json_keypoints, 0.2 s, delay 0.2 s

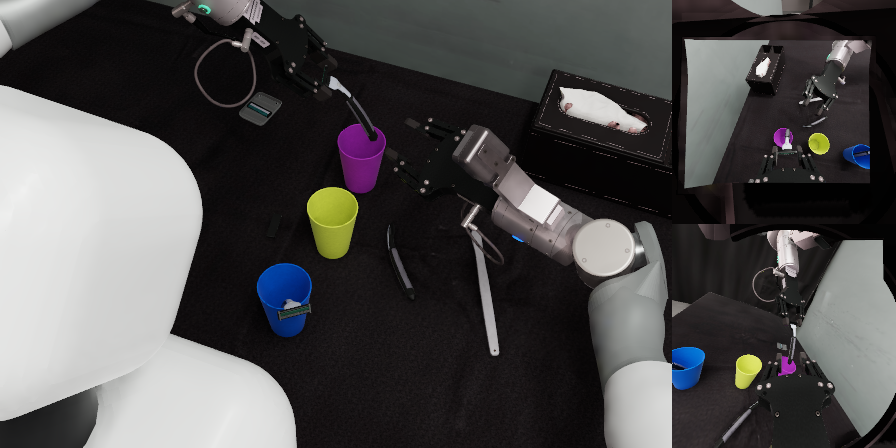R 544 -34 186, 31 95 -4, 87 -26 41, 33. L 580 85 213, 24 -63 -74, -96 -28 -8, 38. Camera -115 -229 938, 55 24 -80, 39 -92 0
{"right": {"points": [506.8, -148.3, 191.4, 520.5, -27.3, 175.5, 566.6, -41.1, 197.1]}, "left": {"points": [551.3, 160.3, 301.6, 552.3, 76.8, 210.6, 608.2, 93.0, 215.1]}}

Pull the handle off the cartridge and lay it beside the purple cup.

{"right": {"points": [507.0, -148.3, 191.5, 520.3, -27.1, 175.3, 567.3, -41.3, 197.3]}, "left": {"points": [535.1, 157.3, 304.0, 552.6, 66.6, 226.7, 572.0, 71.1, 228.4]}}
